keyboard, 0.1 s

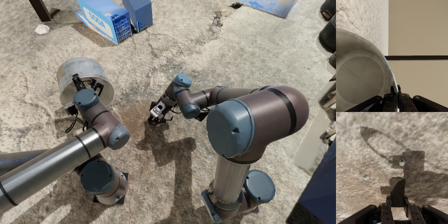R -82 884 489, -50 84 -19, 40 4 -92, 27. L -403 639 576, -51 2 86, -1 -100 2, 4. Camera 944, 1 85 53, 100 -1 0

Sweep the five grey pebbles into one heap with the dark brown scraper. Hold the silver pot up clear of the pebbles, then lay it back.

R> d4 f2 w1 x26 L> x4
